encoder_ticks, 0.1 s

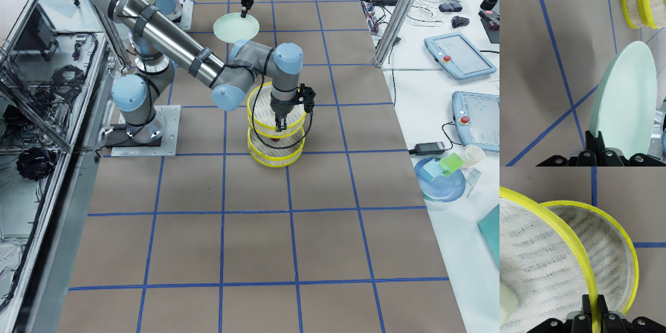R joints 64 -83 110 -119 -90 -26, 512 -475 154, 0 0 -100, 0 -100 0, 9. L joints -79 -96 -119 -88 48 44, 395 135 166, -27 -73 -63, -21 -59 78, 3. Camera 403 -1102 1009, 0 48 -87, 100 -2 -1
2778,1106,3301,696,1022,1755,9,1154,961,697,1050,2599,2551,3

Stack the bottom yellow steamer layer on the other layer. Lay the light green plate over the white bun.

2709,1136,3281,688,1024,1685,0,1012,869,793,1169,2532,2374,0
